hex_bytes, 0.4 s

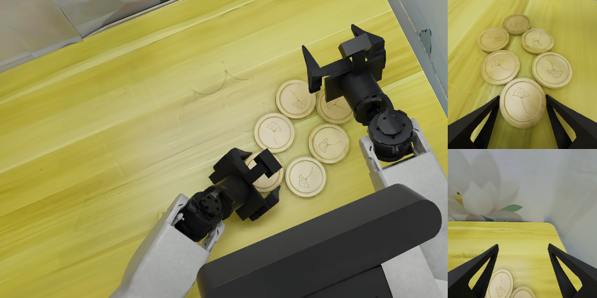R 183 1081 379, -36 35 86, 92 -1 39, 90. L 70 1236 173, 54 72 44, 61 2 -79, 80. Camera 1249, 0 98 17, 100 0 0

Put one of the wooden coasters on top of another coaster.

A6493771180080080002191281C7597CD7FD82A375
